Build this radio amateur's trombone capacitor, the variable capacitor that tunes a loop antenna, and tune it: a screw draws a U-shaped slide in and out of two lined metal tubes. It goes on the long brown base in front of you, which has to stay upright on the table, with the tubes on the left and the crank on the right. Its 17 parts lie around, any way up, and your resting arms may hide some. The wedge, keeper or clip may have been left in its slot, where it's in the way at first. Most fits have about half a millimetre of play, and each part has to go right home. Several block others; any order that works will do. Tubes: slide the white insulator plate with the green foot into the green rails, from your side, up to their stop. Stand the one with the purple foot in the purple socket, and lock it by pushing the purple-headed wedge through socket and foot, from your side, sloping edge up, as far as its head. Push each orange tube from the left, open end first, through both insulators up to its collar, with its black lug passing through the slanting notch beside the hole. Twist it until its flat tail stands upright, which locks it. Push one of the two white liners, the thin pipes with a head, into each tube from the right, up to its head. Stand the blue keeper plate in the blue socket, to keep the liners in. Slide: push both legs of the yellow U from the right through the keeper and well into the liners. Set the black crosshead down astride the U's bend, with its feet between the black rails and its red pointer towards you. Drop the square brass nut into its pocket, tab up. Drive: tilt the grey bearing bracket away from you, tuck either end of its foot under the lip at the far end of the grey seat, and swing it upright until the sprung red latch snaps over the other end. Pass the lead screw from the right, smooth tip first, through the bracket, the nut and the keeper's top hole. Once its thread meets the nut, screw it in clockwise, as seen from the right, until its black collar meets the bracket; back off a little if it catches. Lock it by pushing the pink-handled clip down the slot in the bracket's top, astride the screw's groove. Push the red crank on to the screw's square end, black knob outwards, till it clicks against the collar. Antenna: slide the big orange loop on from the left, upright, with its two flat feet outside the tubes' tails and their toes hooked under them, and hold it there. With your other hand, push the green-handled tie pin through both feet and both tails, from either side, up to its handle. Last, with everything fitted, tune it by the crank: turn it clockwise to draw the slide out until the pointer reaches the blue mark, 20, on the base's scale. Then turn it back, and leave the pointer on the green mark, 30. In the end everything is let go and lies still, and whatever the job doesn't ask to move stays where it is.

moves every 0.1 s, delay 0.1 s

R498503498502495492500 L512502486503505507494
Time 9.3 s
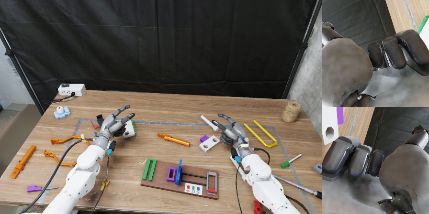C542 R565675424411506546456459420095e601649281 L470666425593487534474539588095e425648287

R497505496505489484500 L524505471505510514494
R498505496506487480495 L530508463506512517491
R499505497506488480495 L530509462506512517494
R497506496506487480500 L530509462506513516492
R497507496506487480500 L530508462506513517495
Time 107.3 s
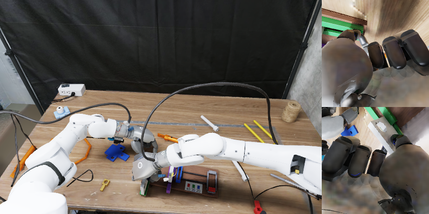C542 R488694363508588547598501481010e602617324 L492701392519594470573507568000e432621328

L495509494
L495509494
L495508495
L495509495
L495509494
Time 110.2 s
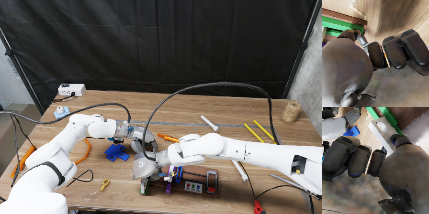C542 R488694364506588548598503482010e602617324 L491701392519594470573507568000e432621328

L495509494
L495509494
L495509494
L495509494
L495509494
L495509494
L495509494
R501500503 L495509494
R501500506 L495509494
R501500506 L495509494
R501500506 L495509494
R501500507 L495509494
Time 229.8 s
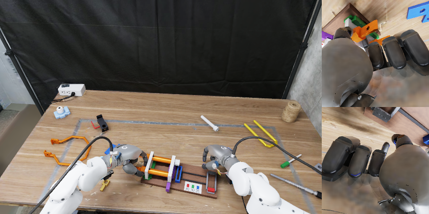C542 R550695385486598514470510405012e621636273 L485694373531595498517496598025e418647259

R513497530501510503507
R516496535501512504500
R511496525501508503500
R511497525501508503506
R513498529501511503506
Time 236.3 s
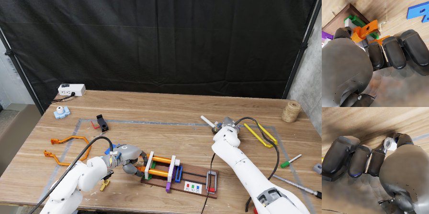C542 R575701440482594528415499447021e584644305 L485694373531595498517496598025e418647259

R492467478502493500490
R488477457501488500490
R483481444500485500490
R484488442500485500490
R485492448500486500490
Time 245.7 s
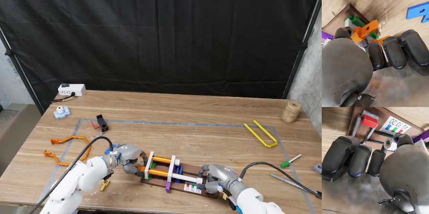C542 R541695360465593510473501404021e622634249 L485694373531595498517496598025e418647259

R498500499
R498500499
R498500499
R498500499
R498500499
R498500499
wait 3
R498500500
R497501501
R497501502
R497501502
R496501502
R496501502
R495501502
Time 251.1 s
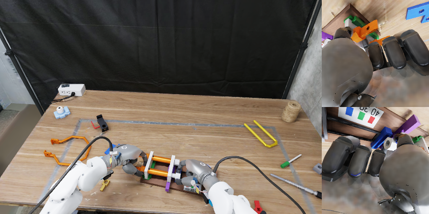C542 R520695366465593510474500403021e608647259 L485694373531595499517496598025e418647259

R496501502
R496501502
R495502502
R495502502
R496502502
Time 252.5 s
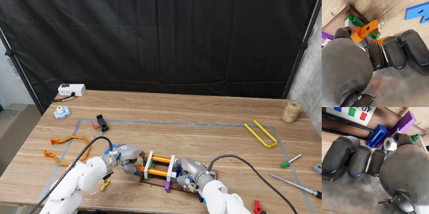C542 R516695367465593510474501404020e605649262 L484694373531595499517496598025e418647259

R501500499500500500525 L501500499500500500522
R503501499500500500514 L500500499500500500522
R503500500500500500508 L500499498500500500514
R503499501 L502498498500500500506
R508486500 L498486499
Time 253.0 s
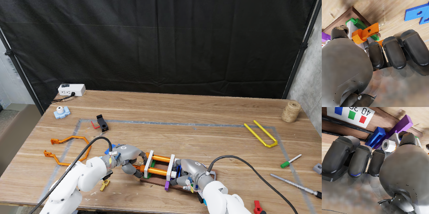C542 R516695366465593509474500403040e607648262 L484694373530595499516496599043e417647259

R513473500 L495475500
R524472506501500497500 L491466503502501501500
R534481511501499494500 L487466506503501504500
R549492522502496490500 L483475516505503514500
R558499530503494488500 L482481524506505522500
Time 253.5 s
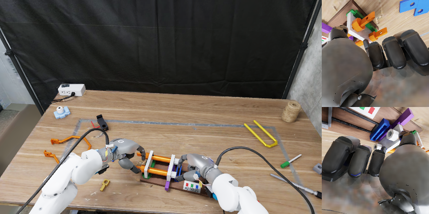C542 R524686366468595507481500402040e615642264 L480683373523597499520497598044e414644262

R566503536504494486500 L485489526507506522500
R566504535503494485500 L489494525507506519500
R565504535503494485500 L489502522506506519500
R565503535503494486500 L488506523506506521500
R565503534503494486500 L488508522505505520506
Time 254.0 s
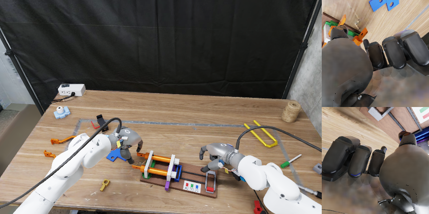C542 R548688377486599506495506400040e628628269 L475683382490599508531496595044e411641274

R566503534503494486500 L490508521505505518506
R565503534502494486500 L488519524506506521500
R565502533502494486500 L485531527506507525500
R564502533503494486500 L492522517503505516500
R563503532502494486500e500495514 L500505508501502504500
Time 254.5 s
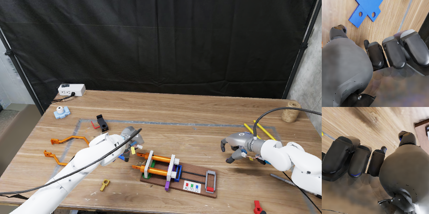C542 R578691391510599509513508401040e634617276 L468696392455587519542502591049e412640284

R563503532502494487500e497499516 L500495505
R561501533503494488500 L498496504
R561500534503494487496 L498497503
R560501532502494488500 L498497503
R559501532502494488500 L498497503
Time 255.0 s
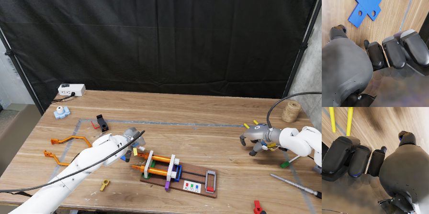C542 R606694403530594514529504405040e632615286 L469695393455587520543501590049e412640286

R560500532503494488500 L498497504
R558500532503494488500 L498497504
R558500532502494489500 L498497503
R536497521501498494500 L499497502
R514494511 L499497502
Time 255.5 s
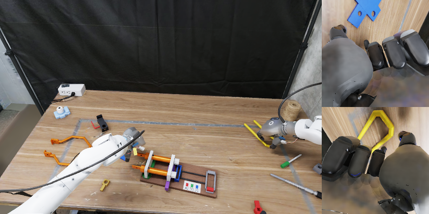C542 R631696414546587520541499409039e628613300 L469695393455587520542501591049e412640286

R503496505 L499498502
R504499502 L499498502
R505498502 L499498502
R505498502 L499498502
R505498502 L499498502
R505498502 L499498502
R504498502 L499499501
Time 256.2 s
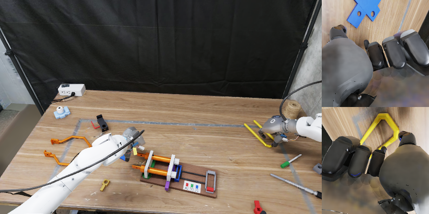C542 R631696415545587520541499409039e627612303 L469695393455587520542500591049e412640286

R503498501
R502498501
R501499501
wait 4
R509508500 L495509503
R515516500 L490517505
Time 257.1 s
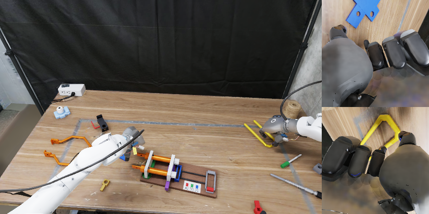C542 R633696416546586520540500408039e626612304 L468695395456587521542499591049e412640286

R514518498 L489520503
R508516500 L491518501499501501500
R505512502 L492515501
R503511502 L492513501
R502509502 L494511501
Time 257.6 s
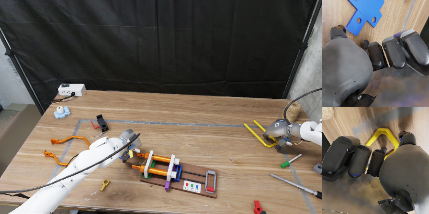C542 R638703415546586520540500408039e623612308 L465702396456587522543499590049e412640286

R501507501500500500487 L495510500
R500505501500500500487e498501502 L496509500
R500504500500500500495 L496508500
R499504500500500500490 L498505499500500500481
R499503500500500500490 L499503499500500500481
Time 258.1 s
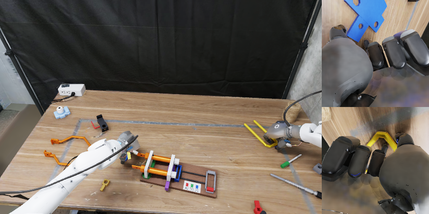C542 R639705416546586520539500408018e621612311 L463705397455587522543499590042e412640286

R498504500500500500494 L500503499500500500491
R498504500 L500504499
R498502500 L500504499499500500491
R498502499 L500503498499500500491
R499501499500499500489 L500502499500500500486
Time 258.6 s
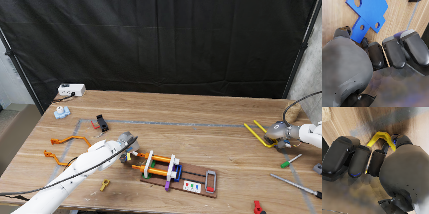C542 R639706416547586520539500408012e621613311 L462706397455587522543499590028e412640285

R499501499500499500489 L501502499500500500486
R499502499500500500493 L501502499499500500486
R499502499500500500493 L501502499
R499502499499500500493 L500502499
R500501498 L500502498
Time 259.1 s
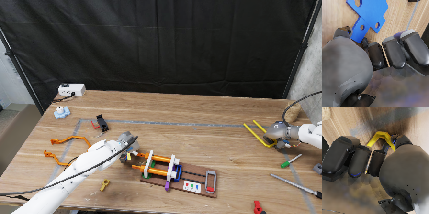C542 R639706416546586520540500408009e621613311 L462706397455587522543499590028e413640285

L501502498
R499502498 L501502498
R499501499 L500502498
R499501499 L500502498
R499501498 L501502498
R499502499 L501502498
R499502499 L500502498
R500502499 L500502498
R499501499 L501502498
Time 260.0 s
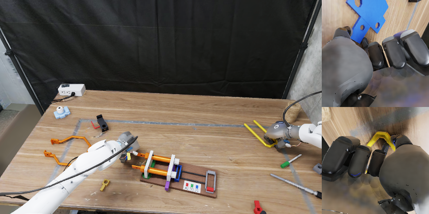C542 R639706416547586520539500408009e620613311 L462706397455587522543499590028e413640285

R498501498 L501502498
R498501498 L500502498
R499501499 L500502498
R501501499 L501502498
R501501498 L501502498
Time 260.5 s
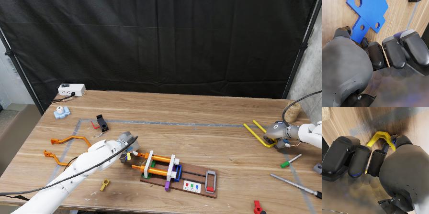C542 R639706416547586520539500408009e620613311 L462706397455587522543499590028e413640285

R498501499 L500502498
R498501499 L500502498
L501502498
L501502498
L500502498
L500502498
L501502498
L501502498
L500502498
L500502498
L501502498
L501502498
L500502498
L500502498
L501502498
R500487500 L501487498
R500473500 L501473498
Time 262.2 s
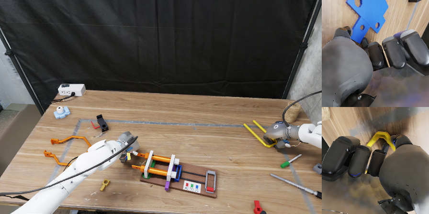C542 R638705415546587519540499408009e621612310 L462705396455587521542500591028e412640286

R495463499500497501494 L505459500500500497490
R489460499498495502494 L507453500499499494490
R476469491493490503494 L512447499498499491490
R466475488489485503494 L514444498498498489490
R461490486488484504494 L516443498498498488490
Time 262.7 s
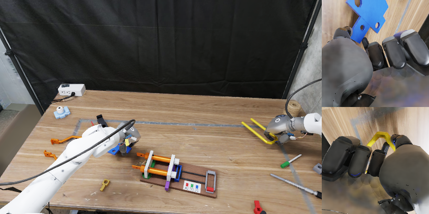C542 R631692409541590514552490415009e623606311 L468684394466593515541500591028e410637288

R458500487488484505494 L518444497497498487490
R459502481491484504494 L522448497496497484490
R458498477494484504494e499496502 L525453496496497481490
R461494472498484504494 L525463495495497482490e504502505
R465495465498483503494 L524470494495497483490e504502503
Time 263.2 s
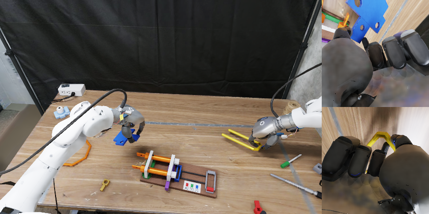C542 R611692400531595511572484433009e618601319 L477663390490599505537499593028e411637290

R466491464501484503494 L525475493495497482490
R464488466504485503494 L527477492494497481490
R466485462508485502494e533490457 L528481490493497479490
R466484458510484502494e533483453 L530482489493497478490
R469487454511485501494 L530484489493496479490
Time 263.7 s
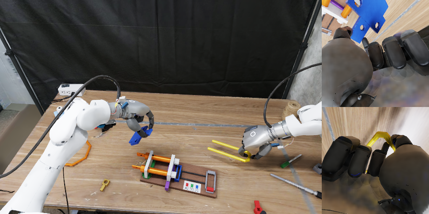C542 R592686381521594527589492455009e632600300 L492650385527596493530499595028e417642289

R471491455511486500494 L530485489493497479490
R472502458512487500494 L529489489493497479490
R470513459513487501494 L527493489493497481490
R472522469508491501494 L529499488493497480490e517514480
R475525482503495501494 L531503488493497479490e520515476
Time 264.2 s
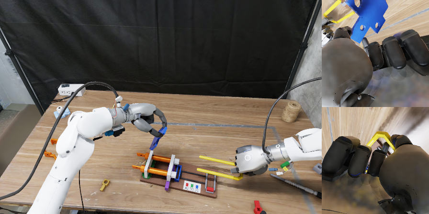C542 R580688364515587547596498473009e640594282 L504645381556582485525501597028e425649283

R486513497 L531523486491497478490
R492503501 L533536485490497477490
R497499502 L528548486491498481490
R498498503 L523550487493499485490
R498498503 L514546491495499490490
